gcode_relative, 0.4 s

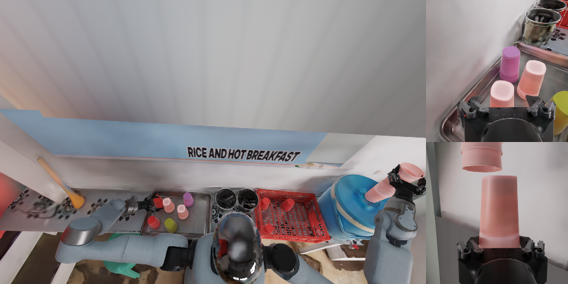R 321 -801 711, 76 -63 14, 64 77 -5, 77. L 321 428 163, 39 -62 -68, -85 -53 -1, 88. Camera -77 78 1312, 65 0 -76, 3 -100 3

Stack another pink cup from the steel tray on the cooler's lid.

T1 G91 G1 X-0.2 Y-6.1 Z4.7 A-0.1 B0.1 C0.0 S35.7
T2 G91 G1 X-1.4 Y6.1 Z-3.1 A0.3 B0.5 C0.7 S88.6
